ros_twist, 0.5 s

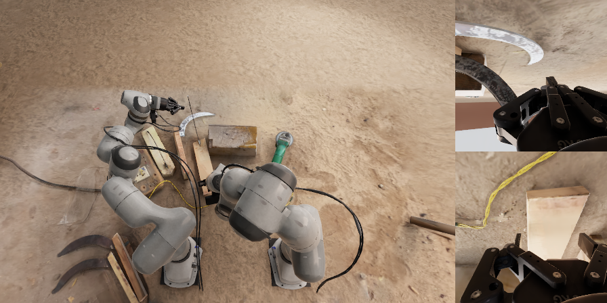R 342 134 42, 38 23 -90, -26 96 14, 88. L 790 318 109, 27 -77 -58, 94 33 0, 0. Camera -136 10 1220, 49 2 -87, 1 -100 -2

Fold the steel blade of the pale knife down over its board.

right_twist: {linear: {x: 0.002, y: 0.015, z: -0.030}, angular: {x: -0.12, y: -0.02, z: -0.01}}
right_gripper: {position: 0.088}
left_twist: {linear: {x: 0.000, y: 0.000, z: 0.000}, angular: {x: 0.00, y: 0.00, z: 0.00}}
left_gripper: {position: 0.000}
